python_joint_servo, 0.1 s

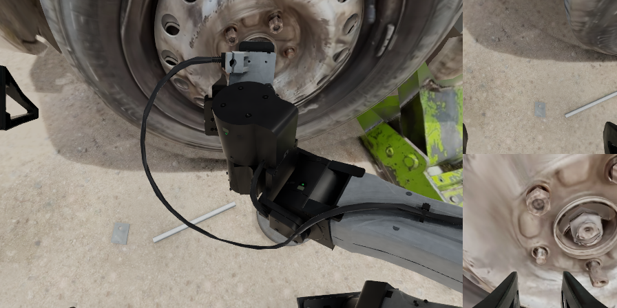R joints 49 78 50 16 46 12, 352 -30 422, 99 4 -14, 3 -100 -5, 32. L joints 13 77 99 -84 7 12, 275 289 454, 48 -2 -88, -2 -100 1, 98. Camera 55 7 699, 50 -7 -86, -8 -100 4
right.servo_j([0.855, 1.364, 0.881, 0.273, 0.809, 0.204])
right.gripper.move(0.032)
left.servo_j([0.219, 1.342, 1.725, -1.471, 0.126, 0.206])
left.gripper.move(0.098)

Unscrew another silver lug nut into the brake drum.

right.servo_j([0.832, 1.407, 0.920, 0.455, 0.816, 0.166])
right.gripper.move(0.033)
